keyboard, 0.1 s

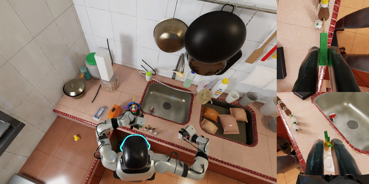R 315 998 317, -53 56 64, 77 1 64, 9. L 11 1027 364, 39 92 -3, -16 3 -99, 10. Camera 1131, 1 84 54, 100 -2 0

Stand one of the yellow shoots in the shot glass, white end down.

R> d3 x2 L> x10
